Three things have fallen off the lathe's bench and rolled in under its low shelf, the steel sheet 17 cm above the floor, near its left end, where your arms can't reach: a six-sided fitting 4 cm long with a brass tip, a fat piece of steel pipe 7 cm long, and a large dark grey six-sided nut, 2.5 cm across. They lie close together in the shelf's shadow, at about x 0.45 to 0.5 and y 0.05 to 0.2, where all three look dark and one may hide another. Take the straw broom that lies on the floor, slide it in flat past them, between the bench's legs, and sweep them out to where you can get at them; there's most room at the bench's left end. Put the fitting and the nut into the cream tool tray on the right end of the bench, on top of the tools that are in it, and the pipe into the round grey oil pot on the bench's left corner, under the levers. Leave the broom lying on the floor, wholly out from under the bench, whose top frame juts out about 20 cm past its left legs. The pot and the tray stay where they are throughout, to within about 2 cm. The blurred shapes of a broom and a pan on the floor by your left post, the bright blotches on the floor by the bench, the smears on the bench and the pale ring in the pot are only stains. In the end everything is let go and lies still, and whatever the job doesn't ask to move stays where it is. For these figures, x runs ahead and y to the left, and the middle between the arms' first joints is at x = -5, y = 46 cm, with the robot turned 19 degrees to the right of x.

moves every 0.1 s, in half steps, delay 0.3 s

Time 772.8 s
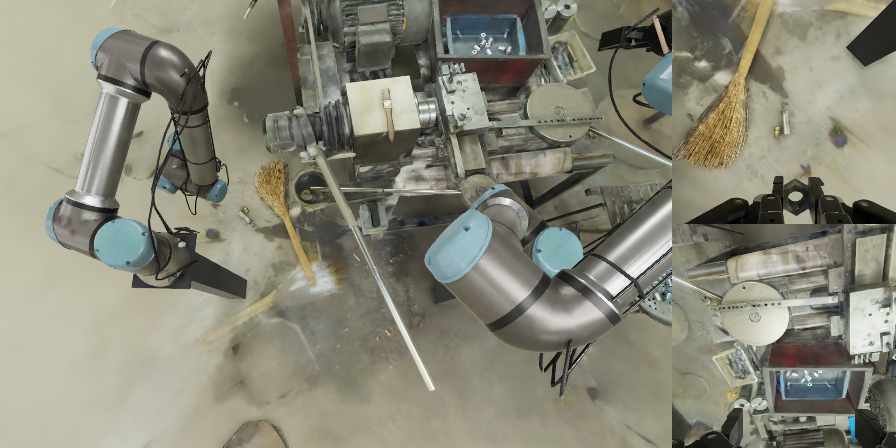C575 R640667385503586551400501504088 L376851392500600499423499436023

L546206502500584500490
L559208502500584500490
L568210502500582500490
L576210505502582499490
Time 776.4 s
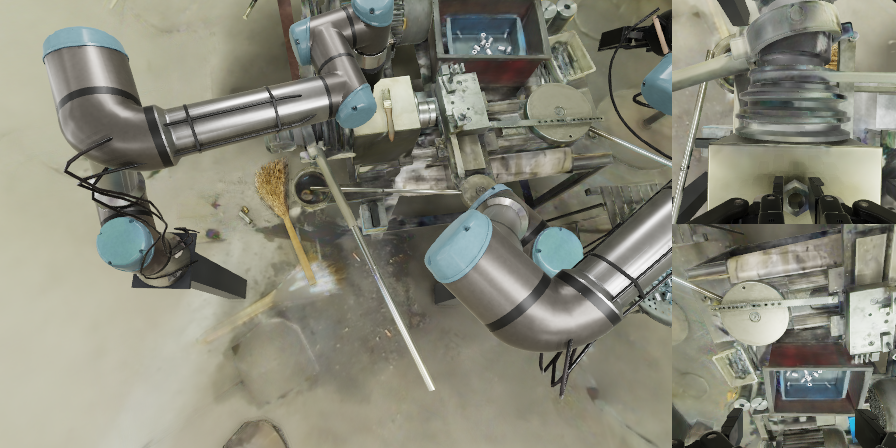C575 R640667385503586551400501504088 L515722389500600500486500599022

R500500500500500500461 L500500500500500500538
R500500500500500500461 L500498500500500500538
L500498500500500500538
R500500500500500500474 L497472499500500500527
R500500500500500500488 L496448500500500500511
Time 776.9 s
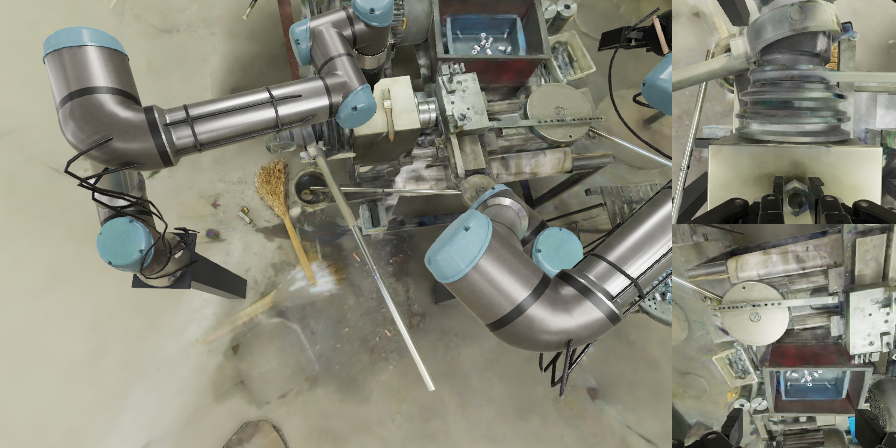C575 R640667385503586551400501504081 L515722389500600500486500599028

R479504502497490497500 L468414500
R458506502494482496500 L441388503500498500500
R420512505487464490500 L380400508500494500500
R388516505482450488500 L326420514500490500500
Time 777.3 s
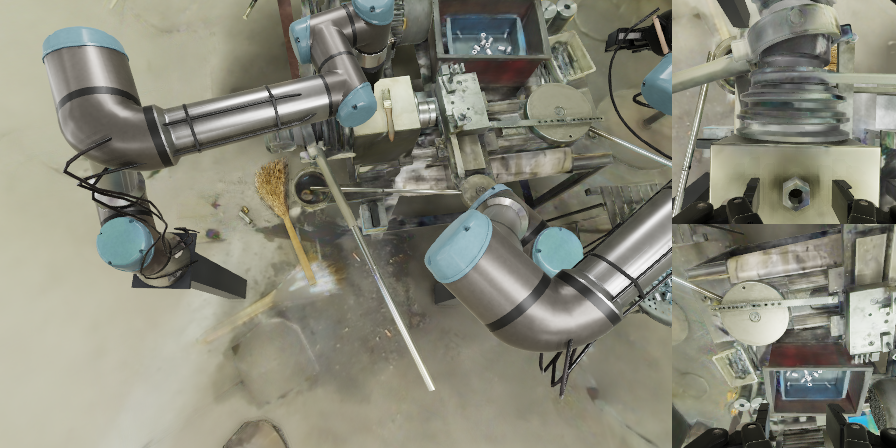C575 R640667385503586551400501504049 L515720389500600500486500599060

R358522507478434483500 L278444518500488500500
R336524507475424480500 L244464519500486500500
R326526507472418479500 L225474521502486499500
R319526508471414477500 L217480522502486499500
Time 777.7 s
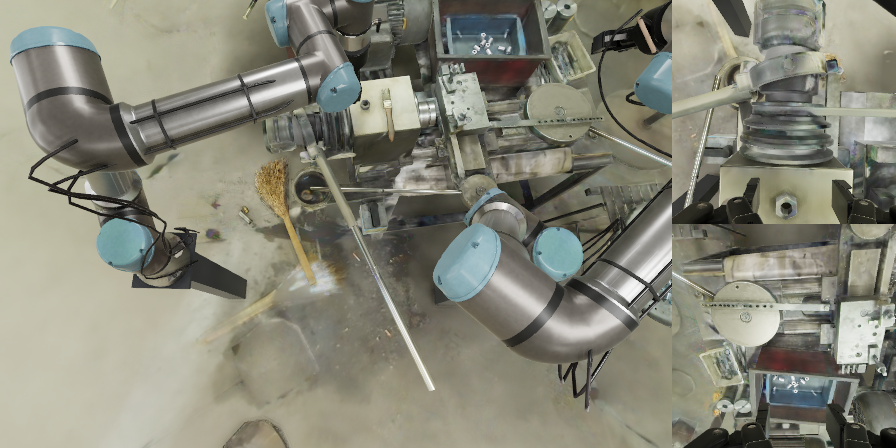C575 R632668386500588547401504491049 L503709390500600500484500599060

R317528507469412478500 L212494522502486499500
R315528507469410476500 L211506522500484500500
R315528507469410476500 L214536521500482500500
R313528508469408476500 L220562519500482500500
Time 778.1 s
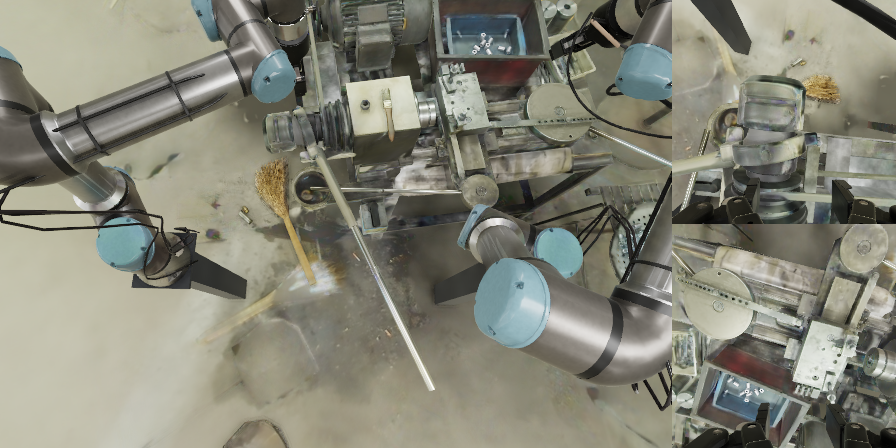C575 R611672387493593535410509458049 L471705392500600500479500598060

R308532506471408477500 L235602514500480500500
R301536506471410477500 L249632511500480500500
R297544506475412480500 L276670508500480500500
R292548506477416481500 L299700505502480499500
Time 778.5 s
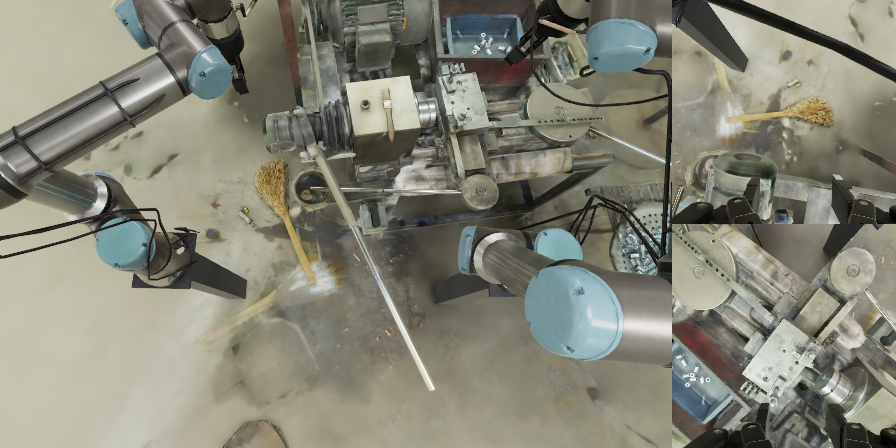C575 R589675388492598520433509427049 L436708395500600500472500596060

R292556504482422483500 L330726501502480499500
R291562502486428486500 L354746498502480499500
R293570501490434491500 L375760496500480500500
R295576501493438494500 L387768495500480500500
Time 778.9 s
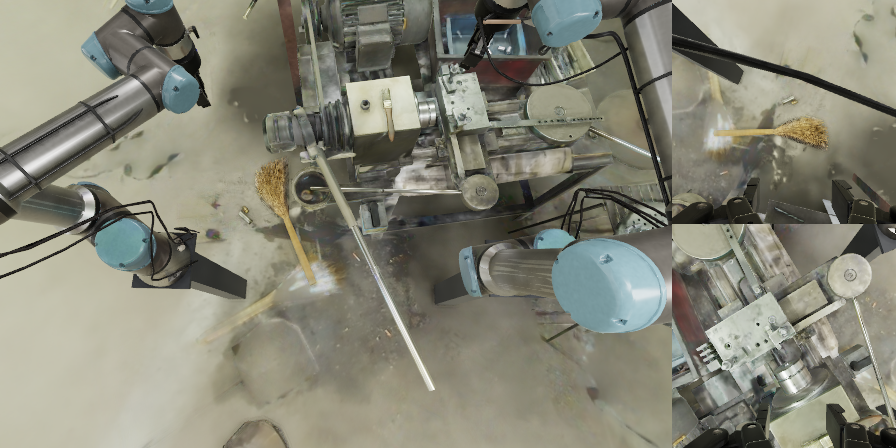C575 R565680389496600506465504407049 L409727397500600500464500593060

R310574501496446495500 L398772495500480500500
R324572499498452496500 L406774493500480500500
R357560499499464498500 L414776492500480500500
R385548500500472500500 L422778494502480499500
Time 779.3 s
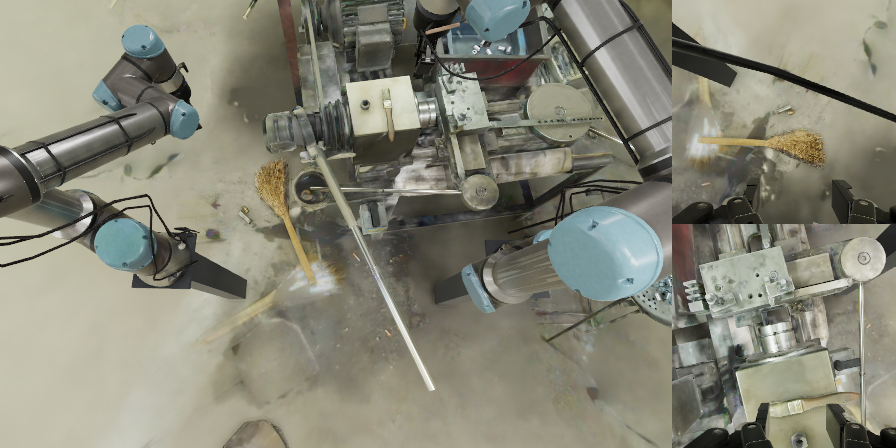C575 R540688390499600500493500400049 L393758398500600500457500590060

R424532499500482500500 L430782494502480499500
R454520499500488500500 L437784494501480497500
R474510500500494500500 L446786496501480497500
R487506501 L454788498503480497500
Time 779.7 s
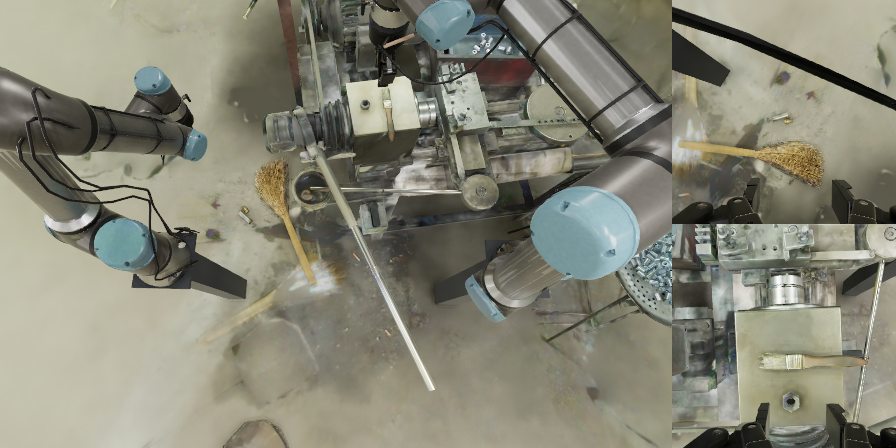C575 R522695390500600500510500400049 L383792398500600500449500586060

R494502500 L465790499503482497500
R496502502 L472792501503482497500
L483792501505482496500
L490794502505482496500
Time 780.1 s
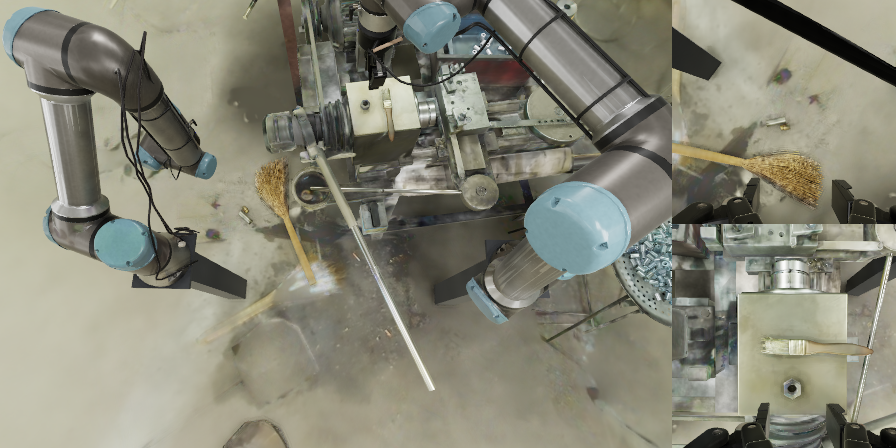C575 R518697390500600500513500401049 L377826398501600501442500582060

L501794502505482496500
L508794503504482494500
L518792506506482493500
L526790506506482493500
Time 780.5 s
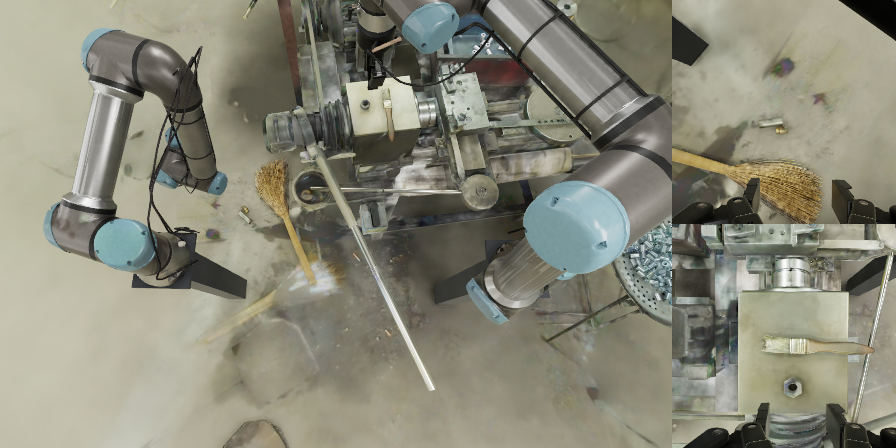C575 R517697390500600500513500401049 L375861399502600502437500577060

L534788510506482493500
L539786510506482493500
L539764510506484493500
L535744507506486493500
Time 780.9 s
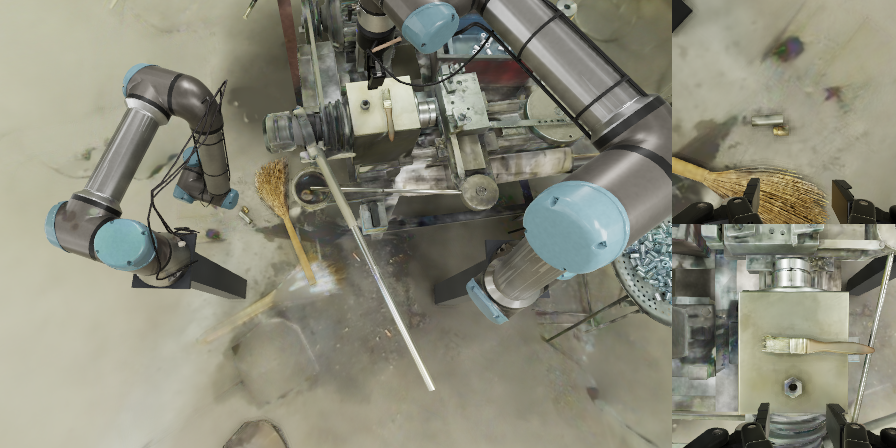C575 R517697390500600500513500401049 L376897400505600505431500572060

L530696505505488496500
L523654503503490497500
L516602502502494499500
L509562501
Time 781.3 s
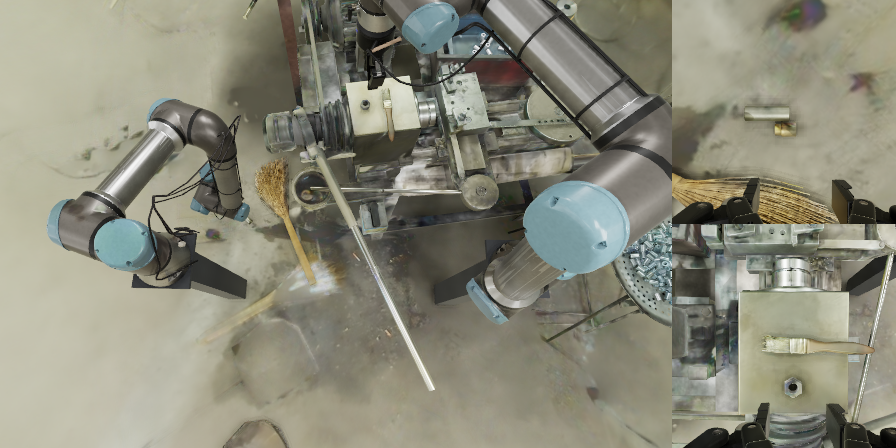C575 R517697390500600500513500401049 L381929402507599508426500568060

L504532500
L503516501
L500508500
hold
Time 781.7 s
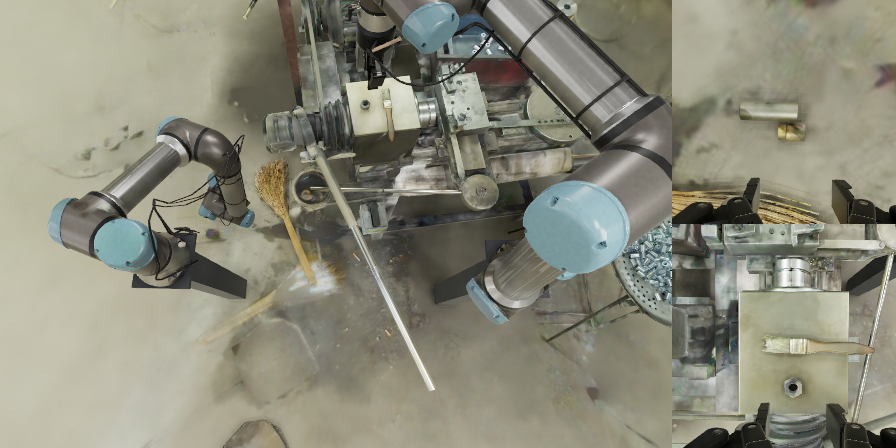C575 R517697390500600500513500401049 L383944402508599509424500565060

hold
hold
hold
hold
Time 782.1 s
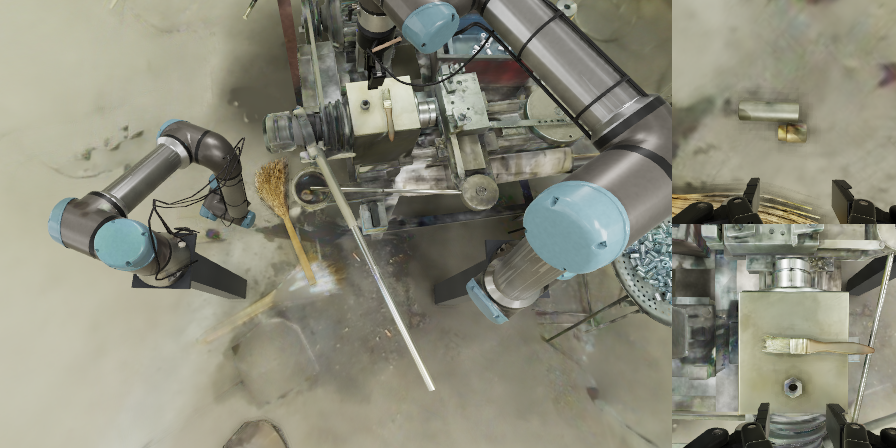C575 R517697390500600500513500401049 L384946402507599509424500565060

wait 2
L502496504
L502496504
L502498504
hold
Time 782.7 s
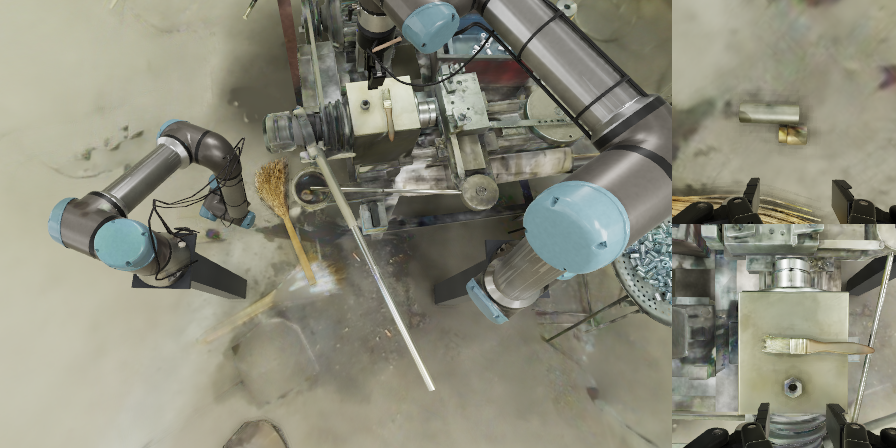C575 R518697390500600500513500401049 L383946402507599509424500565060

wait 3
R497520499 L496522495496500502500
R496540500 L491544489493500505500
R493576499 L483582479489500509500
R491606499500498500500 L477614471484500513500
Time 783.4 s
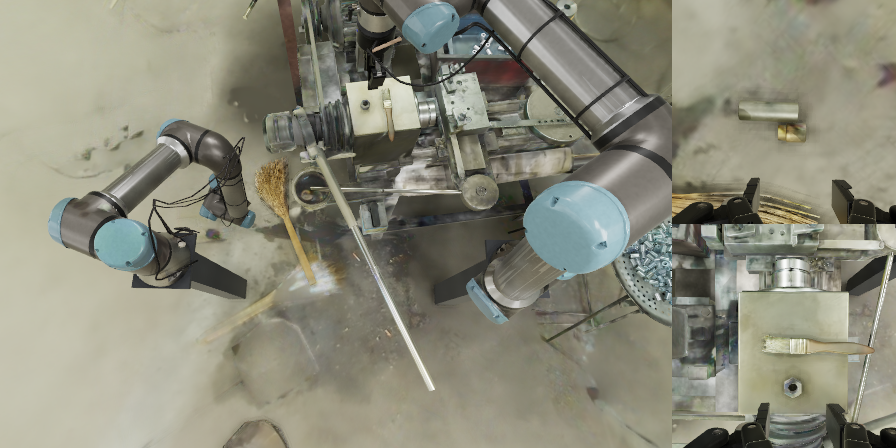C575 R518697390500600500513500401049 L384945402507599509424500565060

R491622499 L477628471484502513500
R493628499 L480634473486502512500
R495614498 L485620480490502508500
R497598499 L489604485493500505500
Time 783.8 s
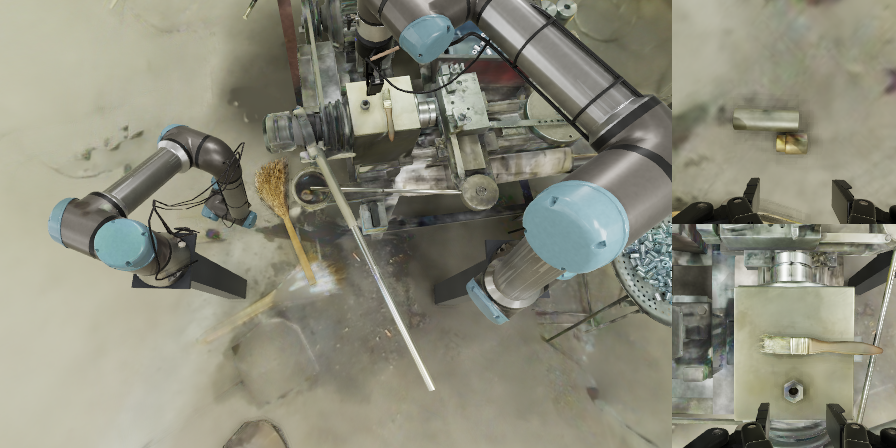C575 R517705390500600500513500401049 L382953401504600505424500565060

R497568499 L493572488
R497544499 L496546491
R498524501 L497526493
R498514501 L497514493
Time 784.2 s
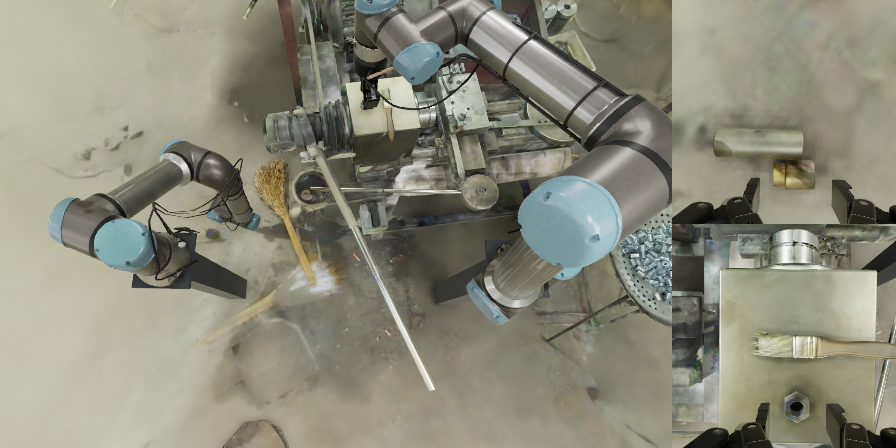C575 R516718389500600500514500401049 L381968399501600501425500566060

R500508500 L498508494
R500504500 L498504494
L498502494
L498500496
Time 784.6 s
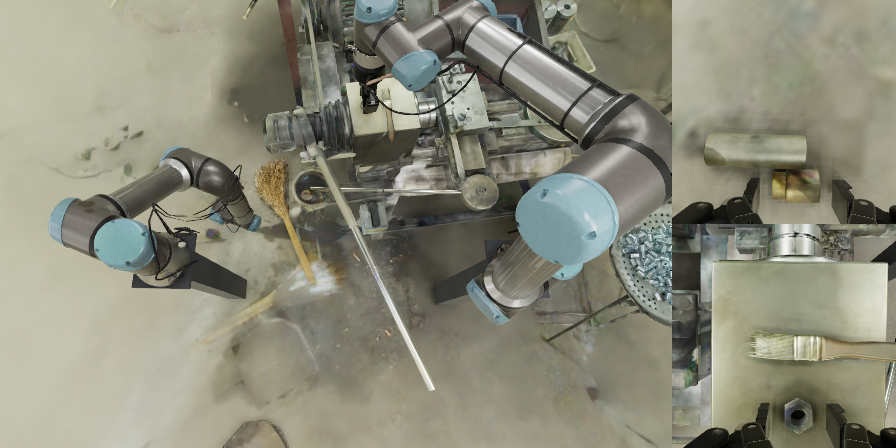C575 R516722389500600500514500401049 L380972399500600500424500566060

hold
hold
hold
hold
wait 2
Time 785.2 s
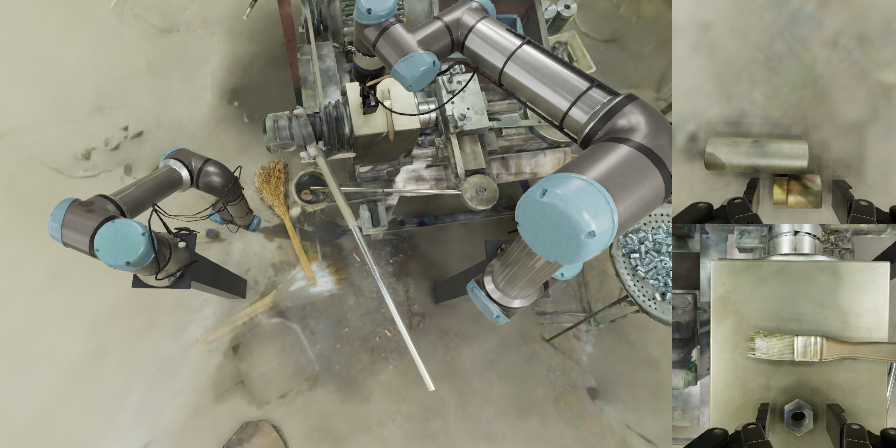C575 R516723389500600500514500401049 L380972398500600500424500565060

L502500504
L502500504
hold
hold
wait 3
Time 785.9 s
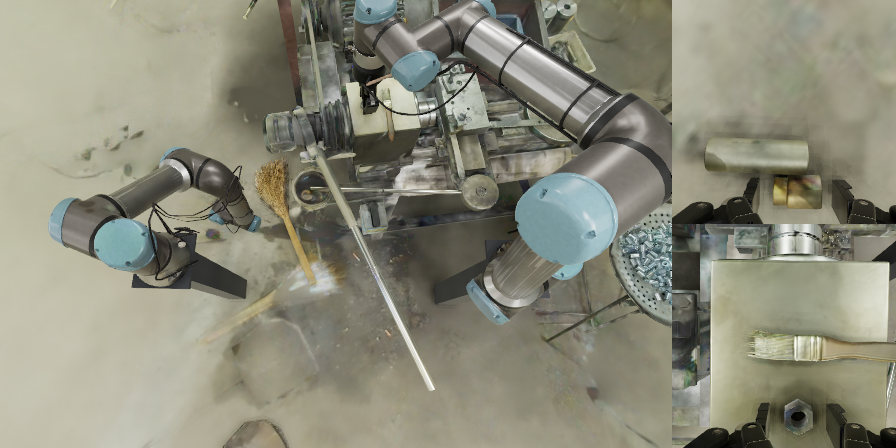C575 R516723389500600500514500401049 L380972398500600500424500565060

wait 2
R500500500500498500460 L498500496498500501460
R500500500500498500460 L499500498498500501460
R500500500500500500460 L499500498500500500460
hold
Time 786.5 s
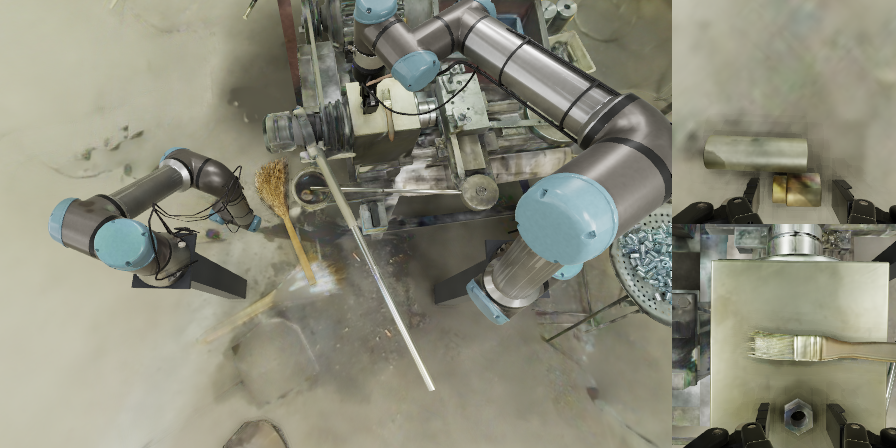C575 R516723389500600500514500401049 L380972398500600500424500565060

R500500500500500500465 L501498502500500500460
R500500500500500500478 L501498502500500500462
R500500500500500500478 L501500502500500500462
R500500500500500500478 L502500504500500500462
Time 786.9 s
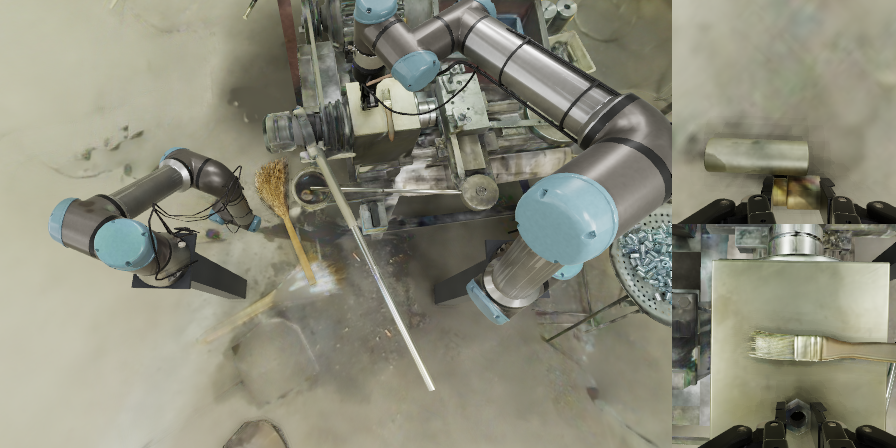C575 R516723389500600500515500401023 L380972398500600500424500565038

L502500504
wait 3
R505478502 L498474501
R512454504 L497446499
R536416513 L494394496
R559386523 L490348496500502500490
R596384538 L484296494500506500490
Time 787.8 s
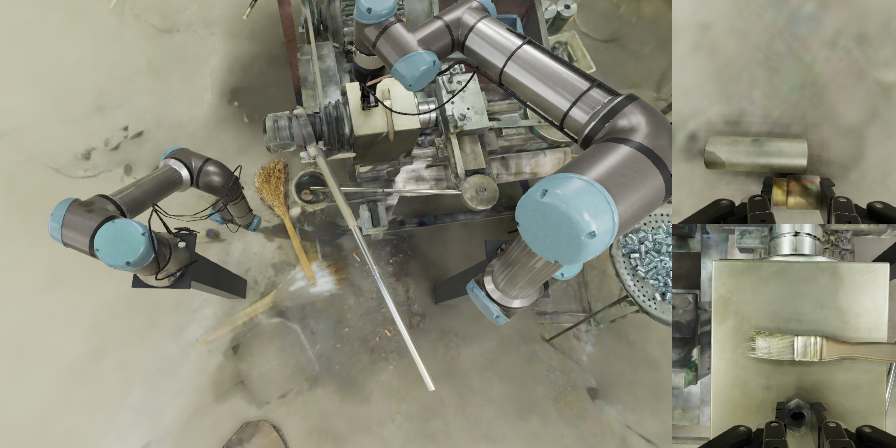C575 R516722389500600500515500401022 L380972398500600500424500565038

R629392550501498502490 L479256491500510500490
R656422563 L474228489500516500490
R676450570 L469212487500518500490
R687474576499496503490 L468204485500520500490
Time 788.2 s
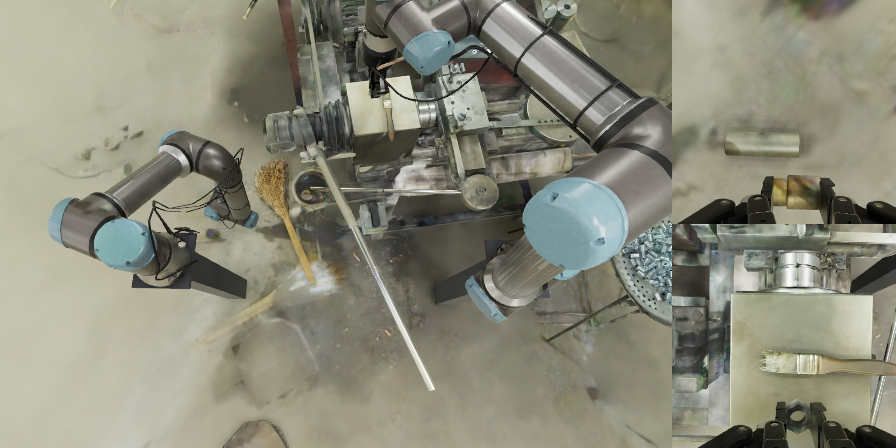C575 R523710392500600500515500401022 L379955398500600500425500566038

R692490576 L465200484500520500490
R694498578 L467198483500520500490
R697502579499496503490 L467198483500520500490
R697504579 L474198485500520500490
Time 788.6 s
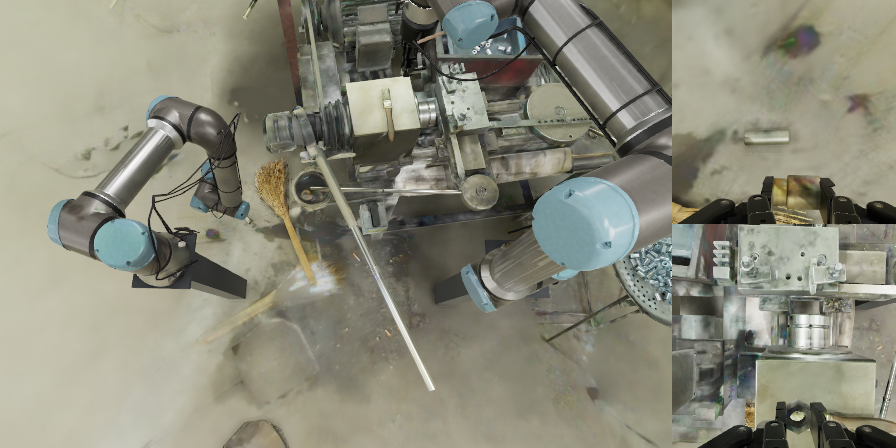C575 R543703401499600500516500401022 L376922398500600500430500571038

R697506579499496503490 L480198484500522500490
R697506579 L489198485500522500490
R698506580499496503490 L498200484500520500490
R698506580 L507200486500520500490
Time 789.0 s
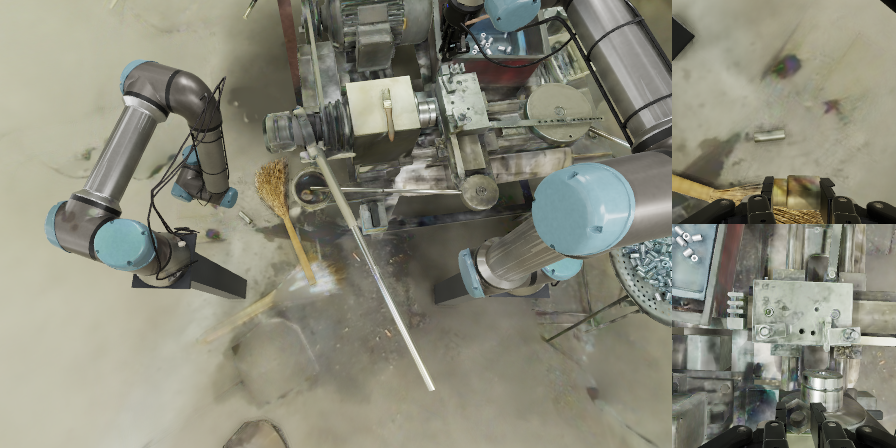C575 R566703411498600500517500401022 L373885397500600500436500577038

R699506582499496503490 L516202487500520500490
R698504580 L528204489500520500490
R698504580499496503490 L537206489500520500490
R698504580 L548208491500518500490
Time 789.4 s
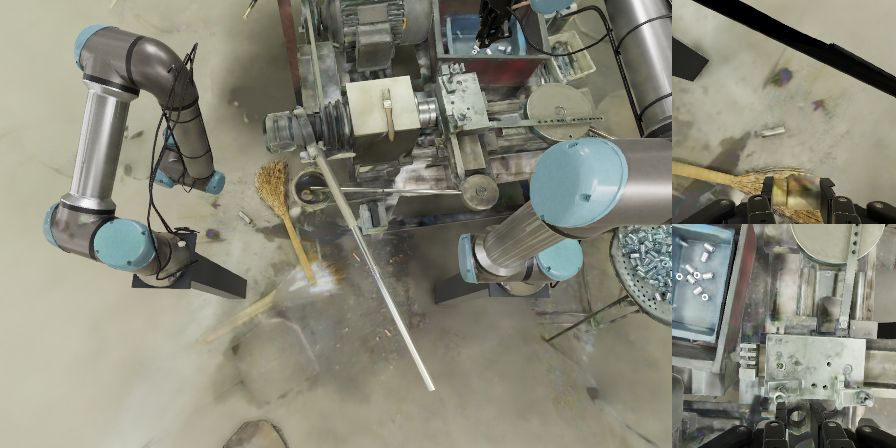C575 R590703420497600500519500402022 L373849396500600500443500582038

R698506580499496503490 L557208492500518500490
R698506580 L568210491500518500490
R698506580499496503490 L575212493500518500490
R698506580 L580212495500518500490
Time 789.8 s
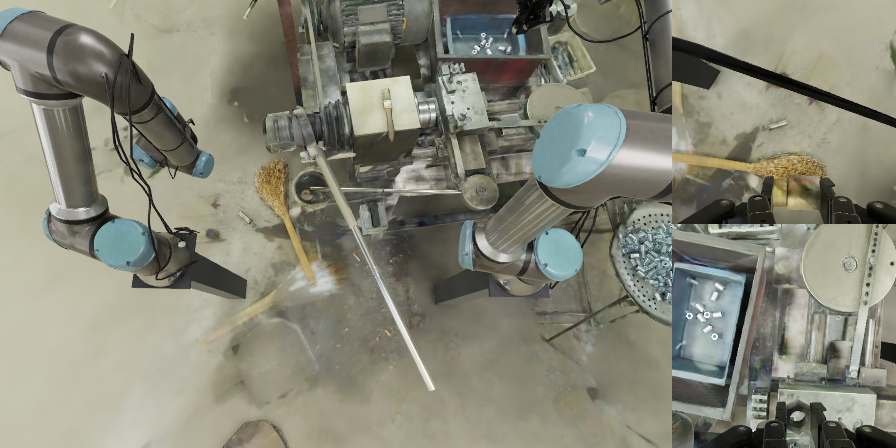C575 R613703430496600499520500402022 L378813396500600500450500587038

R699506582497496503490 L583212496500518500490
R698512580 L589214496500516500490
R698518580498496505490 L592214497500516500490
R693536580498496505490 L611222495500516500490
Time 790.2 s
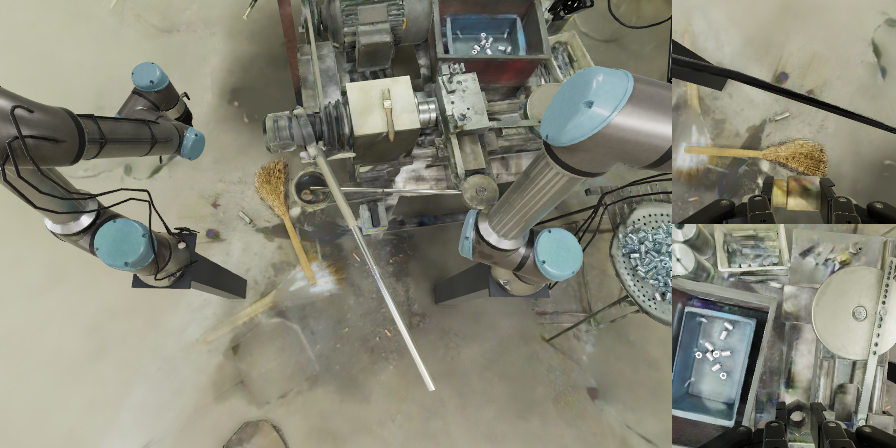C575 R637703440495600499522500402022 L387778397500600500457500590038

R689552580498496505490 L627230493500518500490
R679578577498496505490 L658252491500518500490
R671600574498496505490 L684272489500518500490
R656624568499496507490 L716310484500518500490
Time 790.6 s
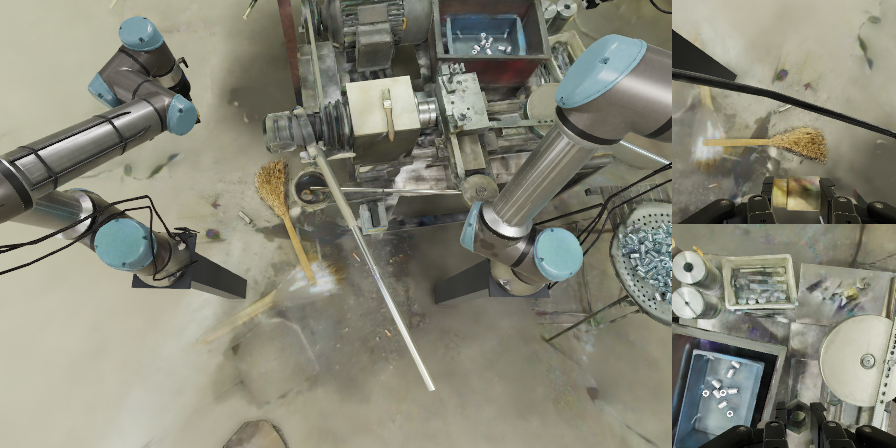C575 R661705450494600498523500403022 L399744397500600500464500593038

R643644564499496507490 L741340480500518500490
R630660559499496507490 L763386478501516502490
R618670555499496507490 L780422475501516502490
R602682547499498507490 L790458473501514502490
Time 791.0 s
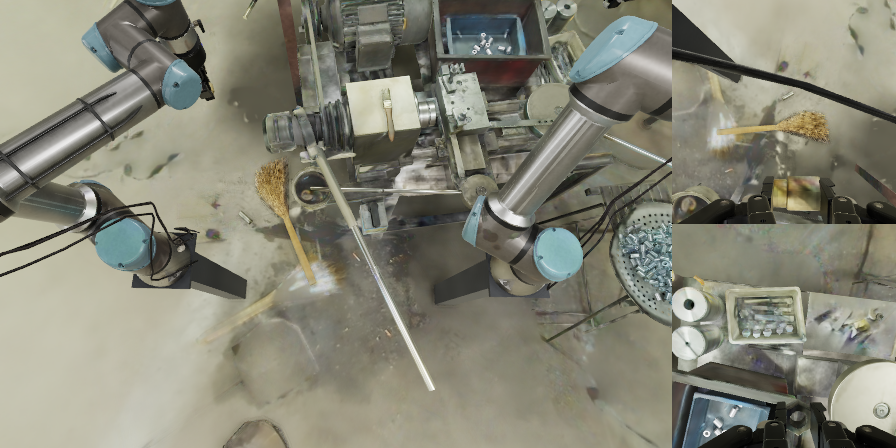C575 R681716460492600498525500403022 L420716396500600500471500596038

R586692540499498507490 L795486471500514500490
R560700529498498505490 L797504470500512500490
R539708521 L799514469500512500490
R515712509 L789526471500510500490
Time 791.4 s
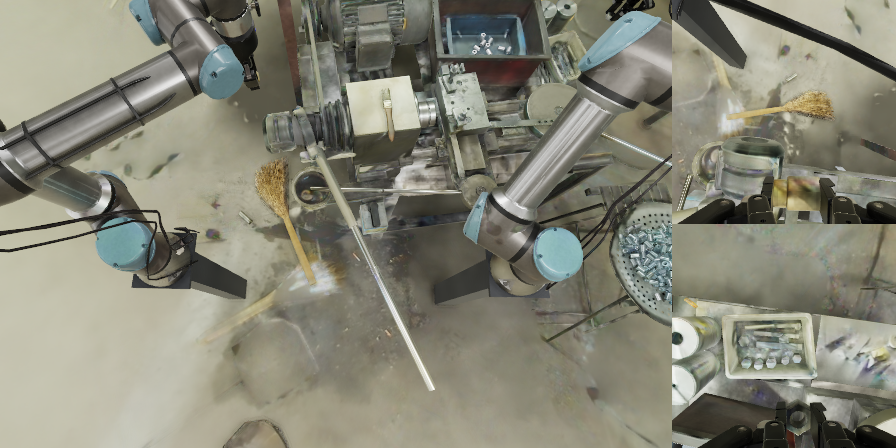C575 R696735466489599497526500403022 L453704394500600500478500597038

R496716500 L781534472498510501490
R485700495 L729566479498508501490
R480686493 L682594485498506501490
R480652493 L622604491
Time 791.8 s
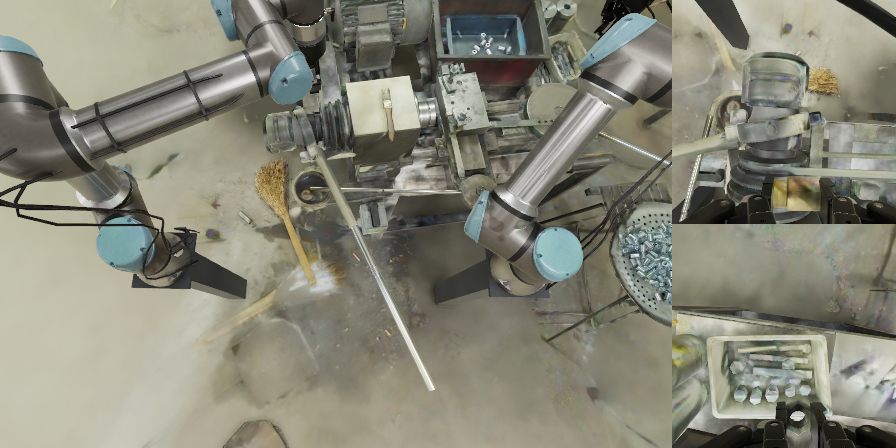C575 R701759470487599497527500404022 L488705391500600500483500599038

R482624492 L579604498
R487584495 L545578499
R490554496 L524552501
R494532496 L511532500
